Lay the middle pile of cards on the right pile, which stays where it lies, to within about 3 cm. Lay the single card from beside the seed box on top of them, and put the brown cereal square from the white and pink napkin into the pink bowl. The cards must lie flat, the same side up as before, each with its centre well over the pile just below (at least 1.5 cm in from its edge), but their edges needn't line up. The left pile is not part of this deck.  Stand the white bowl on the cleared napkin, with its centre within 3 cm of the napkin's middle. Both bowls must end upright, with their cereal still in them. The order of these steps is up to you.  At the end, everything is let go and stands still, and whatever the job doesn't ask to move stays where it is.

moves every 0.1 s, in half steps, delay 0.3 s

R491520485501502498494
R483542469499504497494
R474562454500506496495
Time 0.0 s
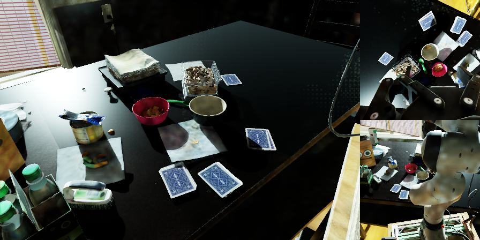C537 R552523402482598500441489420089e643451310

R467574445502508496500
R462578440501510498500
R471556455502508501500
R471556455502508501500
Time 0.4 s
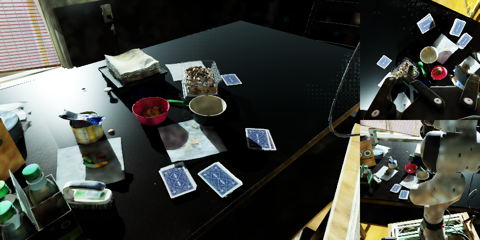C537 R551528399485599499440490420083e643451310

R469558454501510503500
R464566446499510502500
R471552455499508502500
R469556454500508500500
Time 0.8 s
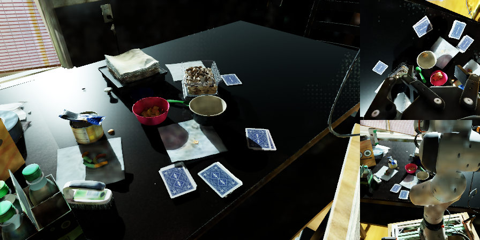C537 R547538392488599500438492422083e642451309

R468560454500510500500
R464570446500510500500
R470556457500508500500
R471558455500508500500
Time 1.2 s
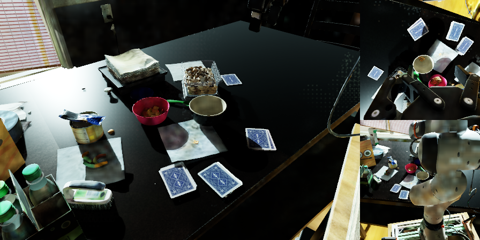C537 R544546385489599500435493424083e641450309

R468560454500510500500
R464568446500512500500
R471554455499510502500
R469558454500508500500
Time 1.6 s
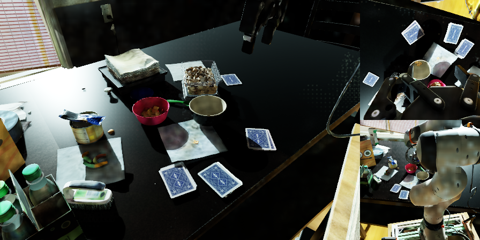C537 R540555379491600500433495426083e638449310

R469562454498510499500
R464570446498510499500
R471558455498508499500
R471562455498508499500
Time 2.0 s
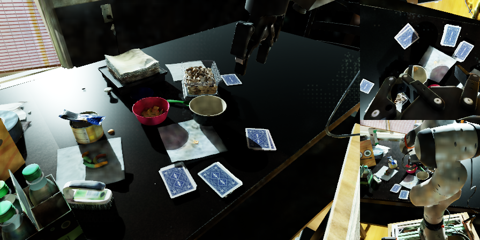C537 R537563372493600501430496429083e633448313

R469564454498510499500
R465574448498510499500
R472558458498508499500
R473564456498508499500
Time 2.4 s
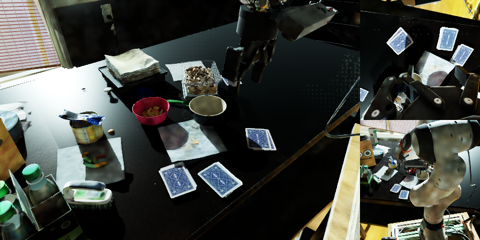C537 R533571366495600501428497431083e628446315

R473568456498510499500
R469576450498510499500
R476562459498508499500
R475568461498508499500
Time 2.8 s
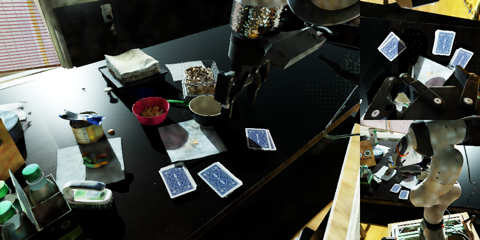C537 R530581360497600501426498433083e618445320

R475568466501508498500
R475566467501508498500
R475562472501508498500
R477544484
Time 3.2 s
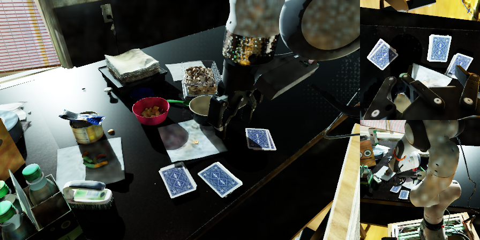C537 R527591353498600500423498436083e608445324

R478538491
R479532493500504500500
R483530495
R483526495
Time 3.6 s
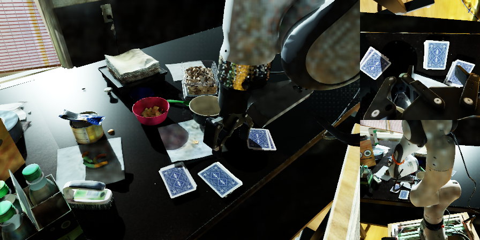C537 R525599349499600500421499438083e599446329

R484524496500502500500
R484522497
R486520498502504501500
R486520498
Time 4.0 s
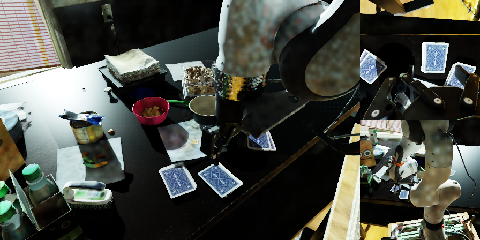C537 R524603347500600499421500439083e594448332

R487516501
R488510502
R490506504
R490502504
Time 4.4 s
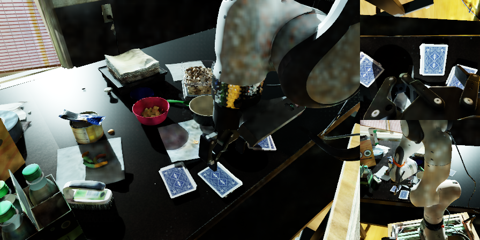C537 R524606346501600500420500440083e591449334

R491500505
R491500505
R494500504
R495500502
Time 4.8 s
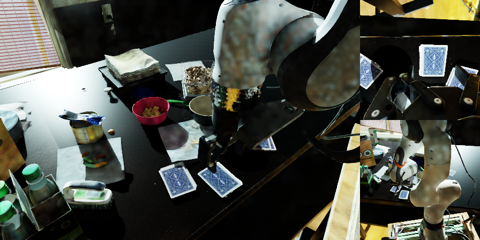C537 R523607346501600500420500440083e590450335

hold
hold
hold
hold
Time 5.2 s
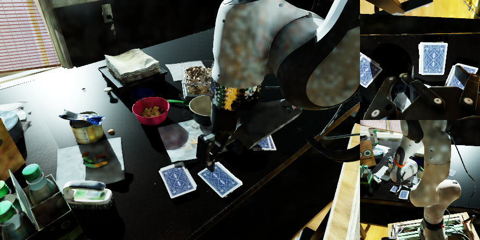C537 R522607347500600500419500441083e590450335

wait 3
R502520496
R502538490
R504556486
R504562484
